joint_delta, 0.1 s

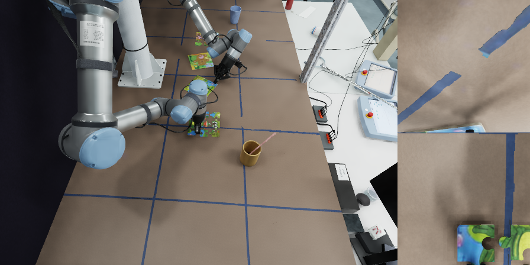R joints 36 -93 105 -65 114 242, 363 -443 21, 0 0 -100, 1 100 0, 12. L joints -36 -161 -21 -150 -152 239, 448 -75 21, -49 -43 -76, 66 -75 0, 0. Camera 408 -1134 1004, -3 57 -82, 100 5 0

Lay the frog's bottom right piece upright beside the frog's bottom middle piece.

R498502494504498502515 L497515461527497503500
